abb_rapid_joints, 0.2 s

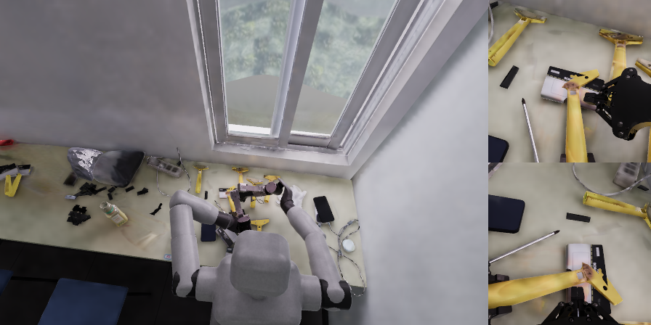R joints 53 1 -63 -33 12 -11 51, 509 136 30, 5 83 -55, 97 9 23, 0. L joints -84 18 129 -106 -136 -44 75, 416 126 24, 60 26 -76, 40 -92 0, 28. Camera -99 48 1328, 54 3 -84, 8 -100 1
T_ROB_R: MoveAbsJ [53.1,0.9,-63.0,-33.2,12.3,-11.1,51.1], vmax, fine, tool0;
T_ROB_R: g_MoveTo 0.0;
T_ROB_L: MoveAbsJ [-84.3,18.2,129.3,-105.7,-136.2,-44.2,74.6], vmax, fine, tool0;
T_ROB_L: g_MoveTo 27.9;

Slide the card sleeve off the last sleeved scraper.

T_ROB_R: MoveAbsJ [53.1,0.8,-63.1,-32.9,12.3,-11.1,51.2], vmax, fine, tool0;
T_ROB_L: MoveAbsJ [-85.6,22.2,130.6,-106.3,-135.1,-40.0,69.8], vmax, fine, tool0;
T_ROB_L: g_MoveTo 0.0;
